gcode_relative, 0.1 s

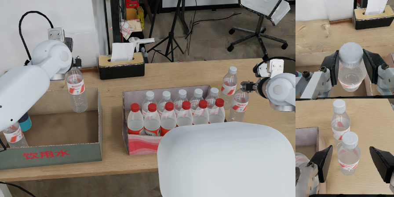R 649 -360 250, 78 -9 -61, -12 -99 0, 53. L 724 283 342, 77 -1 -64, -2 -100 0, 32. Camera -178 116 986, 73 -8 -67, -11 -99 0

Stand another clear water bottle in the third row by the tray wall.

T1 G91 G1 X0.0 Y0.0 Z0.0 A0.0 B0.0 C0.0 S53.3
T2 G91 G1 X-2.8 Y-12.9 Z6.9 A-0.2 B0.1 C-0.9 S0.0
